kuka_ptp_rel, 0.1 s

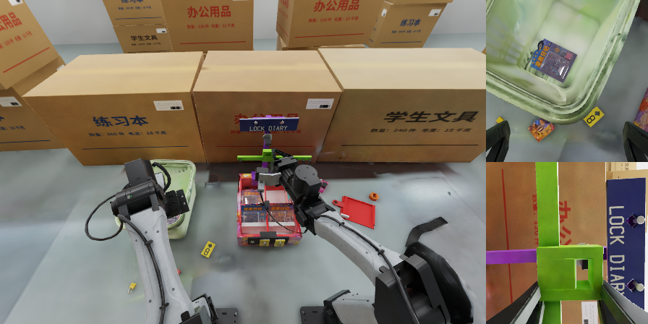R joints 22 79 51 27 2 -88, 424 -34 313, 94 34 -1, 3 -3 100, 48. L joints 25 73 87 -78 1 2, 247 313 273, 42 17 -89, 38 -92 0, 95. Camera -71 69 822, 68 1 -73, -1 -100 -2

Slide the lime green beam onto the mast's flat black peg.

R: PTP_REL {A1 -0.28, A2 0.67, A3 0.58, A4 0.12, A5 -0.21, A6 -0.01}
R: GRIP(36.8)
L: GRIP(95.9)
